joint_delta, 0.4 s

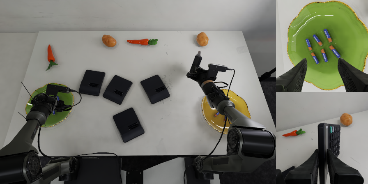R joints -7 94 -42 -26 -25 34, 444 -304 157, 91 9 -41, -1 -97 -23, 15. L joints 10 82 -41 29 37 -6, 277 416 96, 28 38 -88, -4 -91 -41, 59. Camera 5 -5 857, 41 -1 -91, -1 -100 0

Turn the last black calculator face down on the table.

R530464556559454975485 L697612386164615698497
